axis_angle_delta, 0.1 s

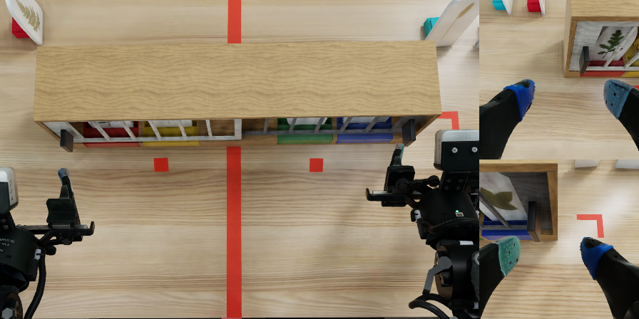R 300 -247 92, 79 -1 -62, 0 -100 1, 54. L 265 228 128, 83 0 -56, 1 -100 0, 63. Camera 135 -14 822, 21 0 -98, -1 -100 0

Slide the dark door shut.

right position: -2.0 0.6 1.2; rotation: 0.61 -0.55 0.57 2.4; gripper: 6.4
left position: 0.0 0.0 0.0; rotation: 0.73 -0.08 0.67 0.1; gripper: 6.4
